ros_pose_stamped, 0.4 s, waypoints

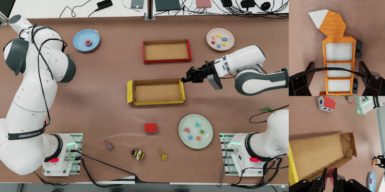R 343 -182 176, -8 78 -62, 17 63 76, 16. L 611 696 13, 0 0 -100, -100 -8 0, 80. Camera -12 26 938, 33 2 -94, -1 -100 -2
right_pose: {position: {x: 0.3433, y: -0.1818, z: 0.1757}, orientation: {x: -0.060, y: -0.899, z: -0.427, w: 0.075}}
right_gripper: {position: 0.0162}
left_pose: {position: {x: 0.6112, y: 0.6956, z: 0.0127}, orientation: {x: 0.734, y: -0.679, z: 0.000, w: 0.001}}
left_gripper: {position: 0.0795}

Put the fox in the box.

right_pose: {position: {x: 0.3434, y: -0.1818, z: 0.1757}, orientation: {x: -0.059, y: -0.899, z: -0.427, w: 0.075}}
right_gripper: {position: 0.0000}
left_pose: {position: {x: 0.6097, y: 0.6963, z: 0.0121}, orientation: {x: 0.736, y: -0.677, z: -0.001, w: 0.002}}
left_gripper: {position: 0.0756}
